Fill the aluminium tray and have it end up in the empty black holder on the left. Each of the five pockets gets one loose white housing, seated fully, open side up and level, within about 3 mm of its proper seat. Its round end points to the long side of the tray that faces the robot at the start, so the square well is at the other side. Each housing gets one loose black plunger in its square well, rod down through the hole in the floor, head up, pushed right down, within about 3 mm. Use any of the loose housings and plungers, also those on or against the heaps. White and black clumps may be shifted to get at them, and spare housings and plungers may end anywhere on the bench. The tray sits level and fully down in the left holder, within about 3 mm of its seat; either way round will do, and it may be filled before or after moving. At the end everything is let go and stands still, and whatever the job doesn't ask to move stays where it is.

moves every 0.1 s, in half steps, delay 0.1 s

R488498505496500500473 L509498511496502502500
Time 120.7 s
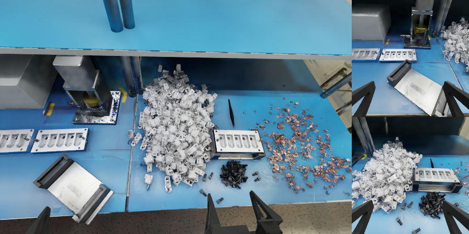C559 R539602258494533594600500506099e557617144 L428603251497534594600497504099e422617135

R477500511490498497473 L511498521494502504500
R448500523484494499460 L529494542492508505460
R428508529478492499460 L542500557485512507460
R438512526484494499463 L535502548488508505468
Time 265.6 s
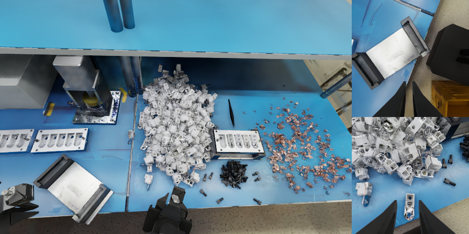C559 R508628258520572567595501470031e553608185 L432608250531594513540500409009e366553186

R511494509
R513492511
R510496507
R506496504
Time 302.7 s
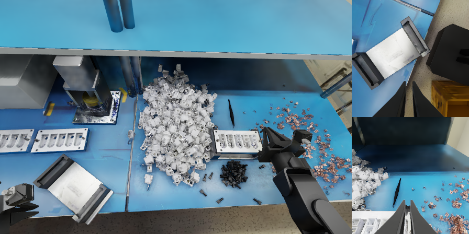C559 R579609306498523597600500502007e602576189 L432608250531594513540500409009e366553186

hold
R500500500
R502500500500500498500
R502500500498500494500
R500500500499500492500
R500498500499500492500
R498500498499498492500
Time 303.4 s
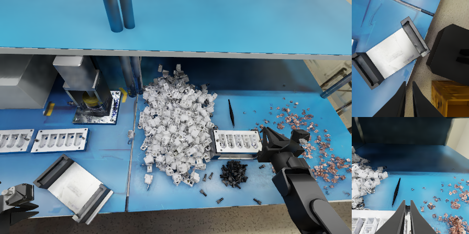C559 R578610306499524597600495502007e602575189 L432608250531594513540500409009e366553186

R498498500499498490500
R502498500499500490500
R502496500499500492500
R500498498499500492500
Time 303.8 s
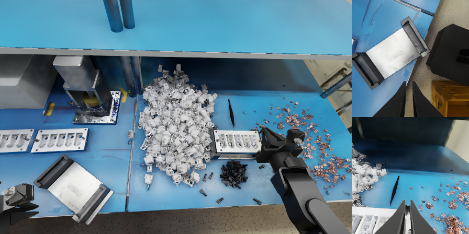C559 R578611306500526597599489503007e602575190 L432608250531594513540500409009e366553186

R498500498499498492500
R494500500500498494500
R496502498
R494508496
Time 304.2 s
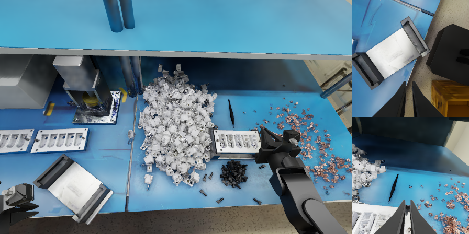C559 R578611306501526596599484503007e601575191 L432608250531594513540500409009e366553186

R494508496
R492512495
R490514495
R490518495
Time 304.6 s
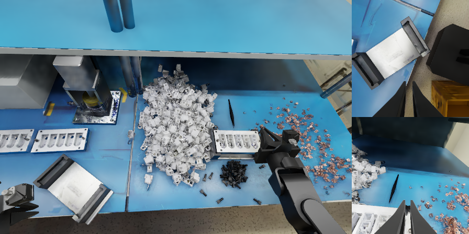C559 R577611306501525597599484503007e601575191 L432608250531594513540500409009e366553186

R490520493
R496522494
R501522492
R505522492
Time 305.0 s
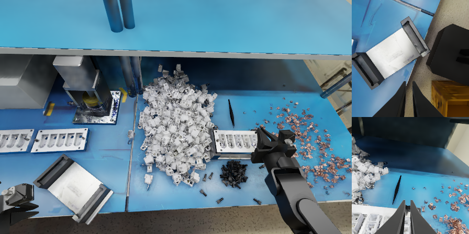C559 R575612306500524597599485504007e600576191 L432608250531594513540500409009e366553186

R505520492
R505518492
R505516492
R505516492
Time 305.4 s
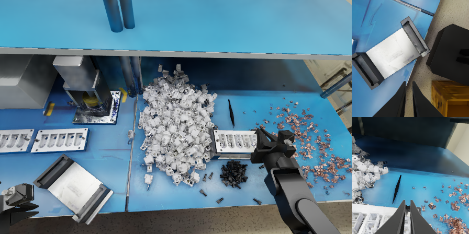C559 R575613306500525597599485504007e600576191 L432608250531594513540500409009e366553186

R504514494
R502506498
hold
hold
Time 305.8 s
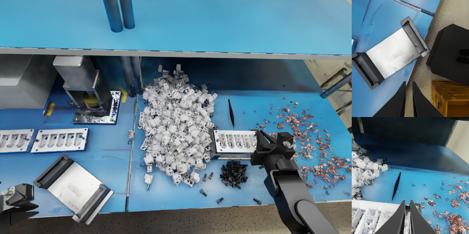C559 R575614305501526597599484503007e600576191 L432608250531594513540500409009e366553186

hold
R502500498
R502498498
R502500498
R500500500
R500502500
R500504500
R500506500
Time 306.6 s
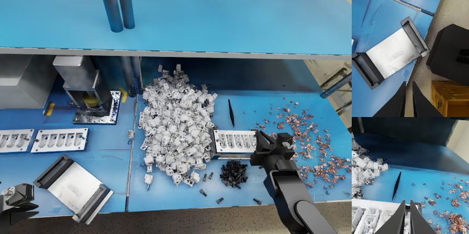C559 R575615305501526597599484503007e600576191 L432608250531594513540500409009e366553186

R500506500
R502506500
R502504500
R502506500
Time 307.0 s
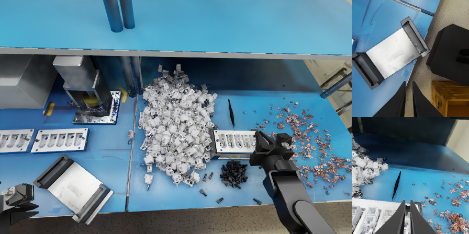C559 R575615305501526597599484503007e599577191 L432608250531594513540500409009e366553186

R500506500
R500506500
R500506498
R500504498
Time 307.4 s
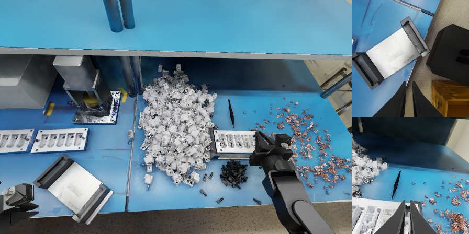C559 R575616305501526597599484503007e599577191 L432608250531594513540500409009e366553186

R500504500
hold
hold
hold
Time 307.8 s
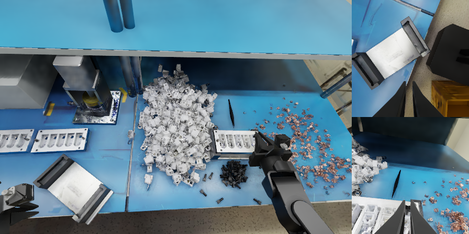C559 R575617305501526597599484503007e599577191 L432608250531594513540500409009e366553186

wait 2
R500500502
R500502502
R500504500
R500508500
R500510500
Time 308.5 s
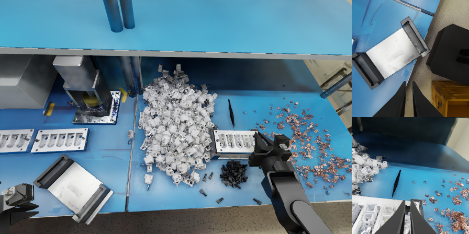C559 R575617305501526597599484503007e599577191 L432608250531594513540500409009e366553186

R500514500
R500514500
R500512500
R502508498
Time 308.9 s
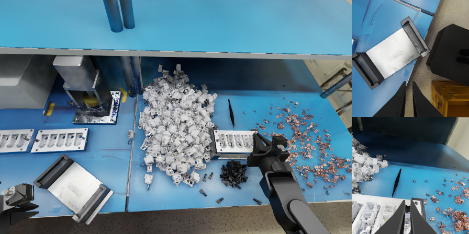C559 R575620305501526597599484503007e598578192 L432608250531594513540500409009e366553186

R502504498
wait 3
R500502498498500498510
R500504498498500498510
R500500500500500500507
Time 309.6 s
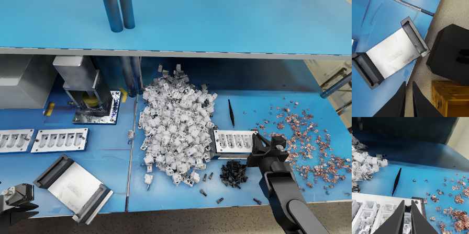C559 R575620305501526597599484503015e598578192 L432608250531594513540500409009e366553186

hold
hold
hold
hold
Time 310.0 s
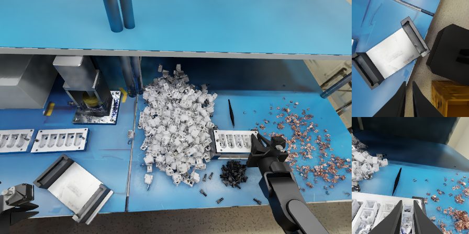C559 R575620305501526597599484503016e598578191 L432608250531594513540500409009e366553186

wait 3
R500494498
R500490498
R497478490
R489466483500498498500
R476464474499494492500
R476466468495492484500
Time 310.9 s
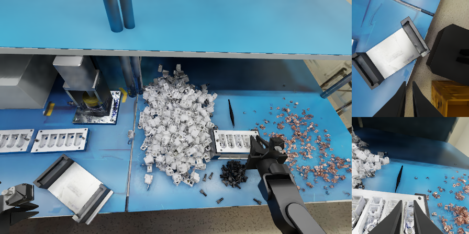C559 R574619303502529596598483503016e599578190 L432608250531594513540500409009e366553186

R468478466489488477505
R464488466486486473505
R468488470484486473500
R472480476486486473500
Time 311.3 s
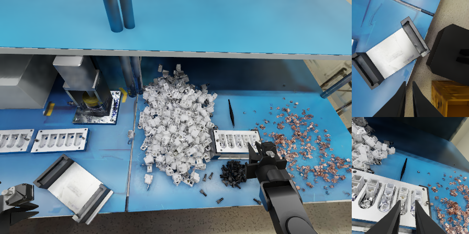C559 R569620295503542591593465513020e603574189 L432608250531594513540500409009e366553186

R475472482490486473500
R475476482488484473500
R475484478486484473500
R477482478486484473500
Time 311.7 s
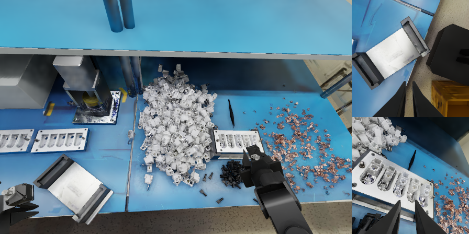C559 R565620291505550586584452523020e604570191 L432608250531594513540500409009e366553186

R477484478486482475500
R479484479486482475500
R481486479486482475500
R479486479486480475500
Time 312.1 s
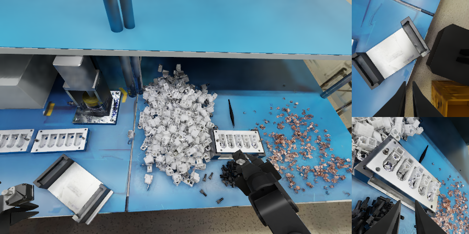C559 R561621286506561579571442540020e605565193 L432608250531594513540500409009e366553186

R479486479486480475500e506480506
R481486479486480477500e506480506
R481488479485482481500
R481482483485480479500
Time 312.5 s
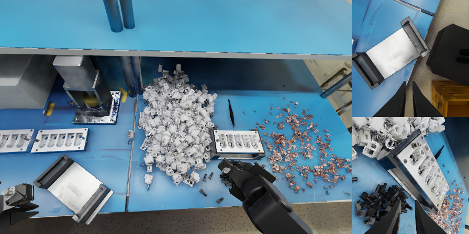C559 R556623280508572569552438559020e605561196 L432608250531594513540500409009e366553186

R481488481485478479500
R481490479485478479500
R481492479483478479500
R477492480483476483500
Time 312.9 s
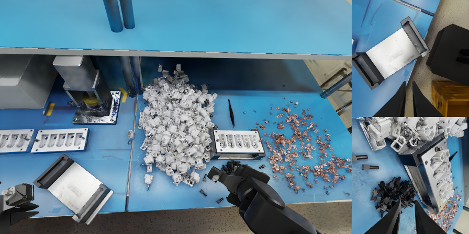C559 R554624275511580559532441574020e605557199 L432608250531594513540500409009e366553186

R475492480483476485500
R473496478483478485500
R465498480483476485500
R461498479481474487500
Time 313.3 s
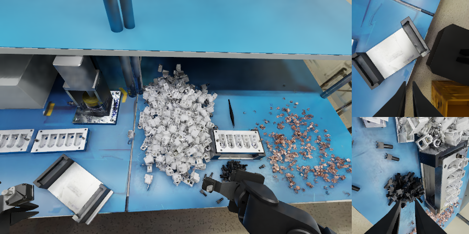C559 R551625270513586549512450586020e603554203 L432608250531594513540500409009e366553186

R467498482481474487500
R475498484483476487500
R481504485481478487500
R481504485481476487500
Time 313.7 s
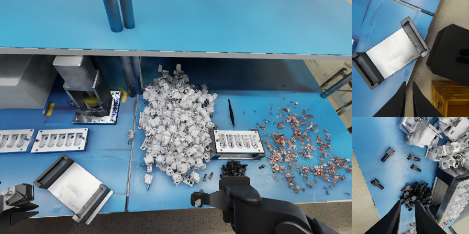C559 R545626264513592537490464593020e599552208 L432608250531594513540500409009e366553186

R481504487481476489500
R481504487481476489500
R481504489481476489500
R479504487481476491500
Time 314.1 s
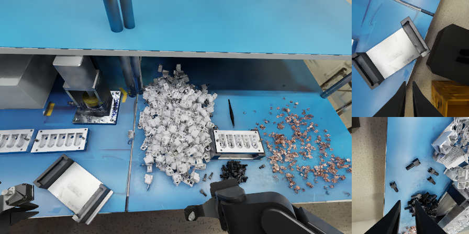C559 R542628259515595527473478594020e594550212 L432608250531594513540500409009e366553186

R481504489480476493500e468498524
R483506487478476493500
R481510489484484495500
R482508495492490497500
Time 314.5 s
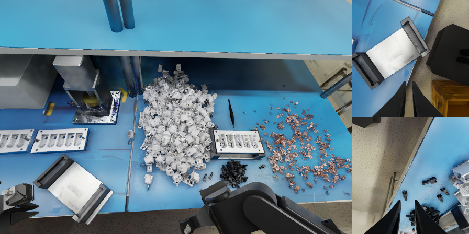C559 R538631255518597514454496589020e588550217 L432608250531594513540500409009e366553186

R488508493494492498500
R496504498
R498506502
R502510502
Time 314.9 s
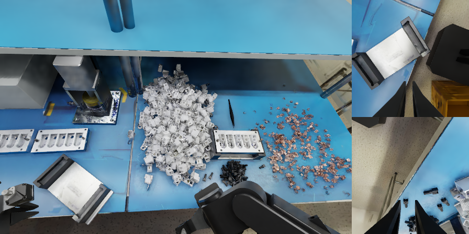C559 R536633253518598511451499587020e586551218 L432608250531594513540500409009e366553186

R504512502500498498500
R502514498
R502514498
R504512500
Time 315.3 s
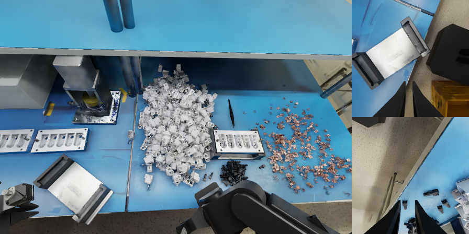C559 R537634254518598512451499587020e585551218 L432608250531594513540500409009e366553186

R504510500
R502506500
hold
hold
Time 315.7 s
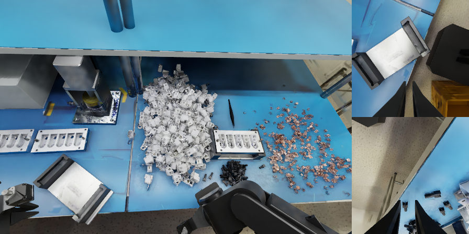C559 R537636254518598511450499587020e585552218 L432608250531594513540500409009e366553186

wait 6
R502500500
R506502498
R510504499500498500500
R514506497498496500500
R518504499
R522504503
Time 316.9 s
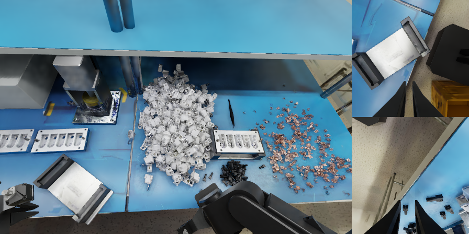C559 R537637253517598511448499585020e585552218 L432608250531594513540500409009e366553186

R518504503
R518504503
R520504505
R520502505
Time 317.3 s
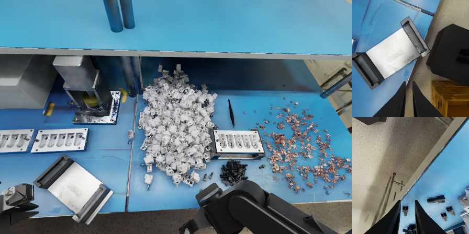C559 R538638254517598511447499585020e585552218 L432608250531594513540500409009e366553186

R518500503
R516500503
R516500501
R514498501
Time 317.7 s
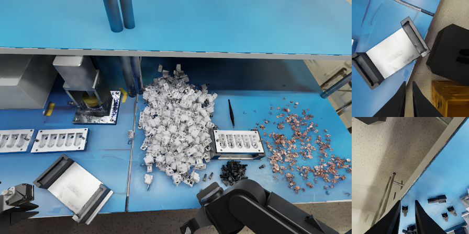C559 R539638254517598511447500585020e585552218 L432608250531594513540500409009e366553186

R514498501
R514498501
R512498501
R508498503
hold
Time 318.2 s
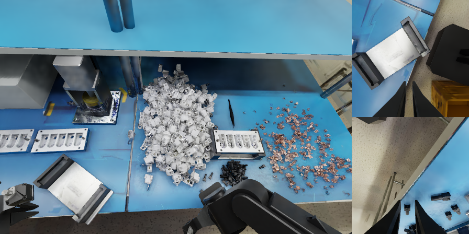C559 R541638254518598511448500585020e586552218 L432608250531594513540500409009e366553186

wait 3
R504500502
R506502502
R510502503
R510504503
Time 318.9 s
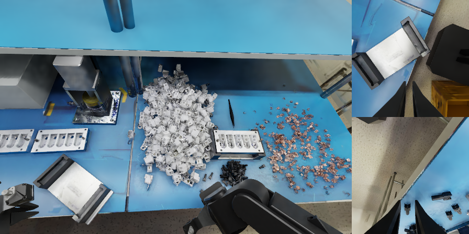C559 R541638255518598511448500586020e586552218 L432608250531594513540500409009e366553186

R510504505
R508504505
R500500500
hold
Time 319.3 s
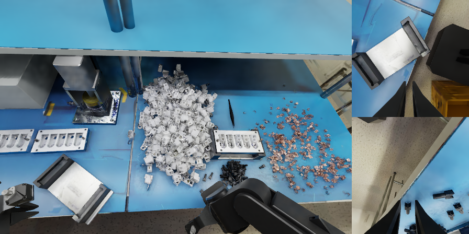C559 R542639255518598511448500585020e586552218 L432608250531594513540500409009e366553186

hold
hold
hold
R498502498500498502487
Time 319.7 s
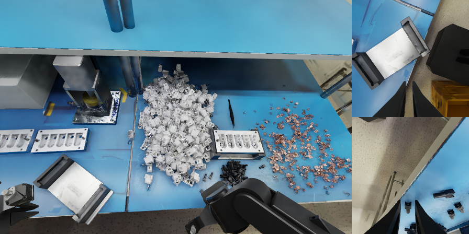C559 R542638255518598511448500585020e586552217 L432608250531594513540500409009e366553186

R498502498500498502487
R502500500500500500495
hold
hold
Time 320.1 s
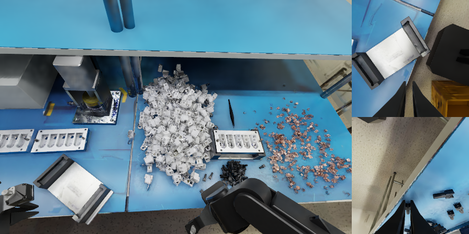C559 R542639255517598511448500585007e587552217 L432608250531594513540500409009e366553186

hold
R500494500
R500490500
R502476506
R503462512
R508456529510506503500
R509454541516512505500
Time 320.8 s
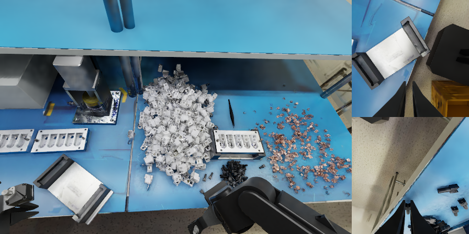C559 R545635256519598511450500587007e589550216 L432608250531594513540500409009e366553186

R508460535519520509500
R502462534525524510500
R500468526525524512500
R497478518523524516500
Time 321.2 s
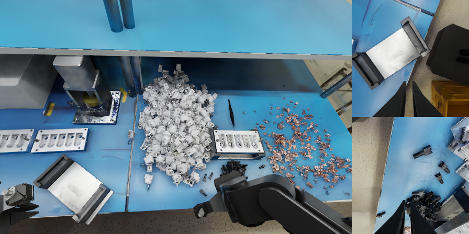C559 R549629264517596524468482593007e594548213 L432608250531594513540500409009e366553186

R499482514521522515500
R501478516521522515500
R499476520523522516500
R499476520523522516500
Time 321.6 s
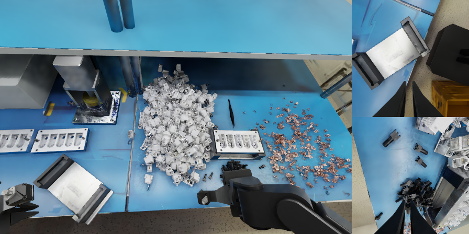C559 R551626268513593536490466593007e599550208 L432608250531594513540500409009e366553186

R501478520523522516500
R501476520523522518500
R501476520523520520500
R501476520523520520500
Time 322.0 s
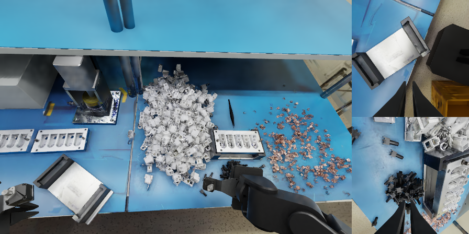C559 R554623273511587548512451586007e603553203 L432608250531594513540500409009e366553186

R501476520523520520500e514524473
R501478522523520522500e512526473
R499478522522520524500
R503476522523520522500
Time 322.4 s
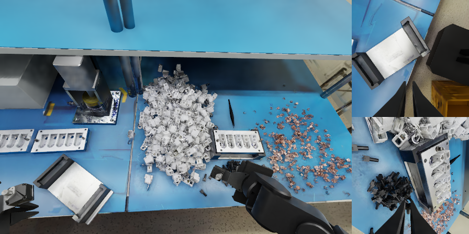C559 R556621278509580559534442574007e606557198 L432608250531594513540500409009e366553186

R502474524522518524506
R501476522522518524500
R505476522522518526500
R501478522520516525500
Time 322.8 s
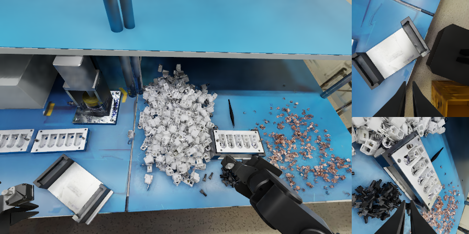C559 R559617283506571570555439557007e607561194 L432608250531594513540500409009e366553186

R505478522520518525500
R502480526520516529500
R500484526518516529500
R508486527518518529500
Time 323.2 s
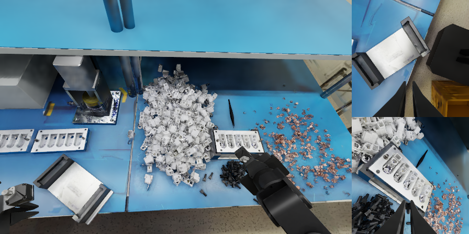C559 R563613287504560580572443540007e608565191 L432608250531594513540500409009e366553186

R502488528518516531500
R498492528518514531500
R498492530518514533500
R502492530518514533500
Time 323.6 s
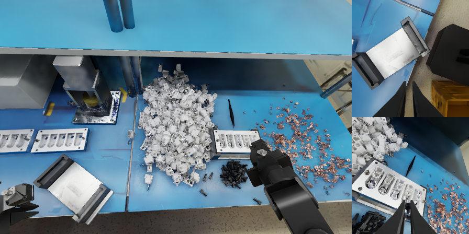C559 R565610292501549587586456524007e606569188 L432608250531594513540500409009e366553186

R502492530518514533500
R504494528516514533500
R504494530518512533500
R506494530518510533500e472542494
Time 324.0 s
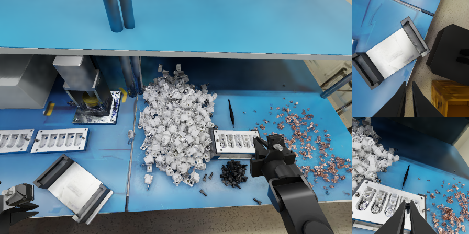C559 R567608297499538592595471513007e604574187 L432608250531594513540500409009e366553186

R508498531516510535500e470542496
R508502529516510537500
R508506529510508527500
R506510524507506518500
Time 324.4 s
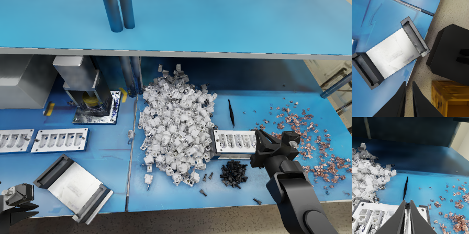C559 R570606302497526597600492505007e600580186 L432608250531594513540500409009e366553186

R503508522505504514500
R497504518503502510500
R491504513503502508500
R487502515504502506500
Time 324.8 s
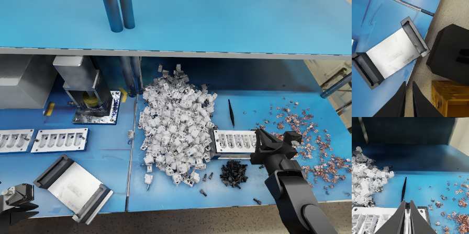C559 R573610305498523597600498503007e598582187 L432608250531594513540500409009e366553186

R483506515502500506500
R483500513
R485496511
R481496509
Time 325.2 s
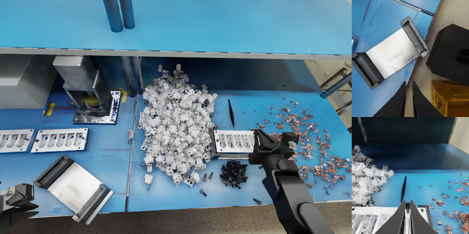C559 R573612305498524597600499502007e597583187 L432608250531594513540500409009e366553186

R481496509
R481496509
R483496509
R483494509
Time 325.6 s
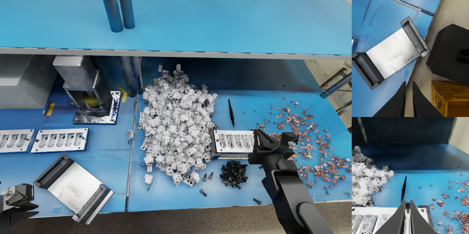C559 R572612305498523597600499502007e597583187 L432608250531594513540500409009e366553186

R483494509
R481494509
R487492507
R496494506
R500496502
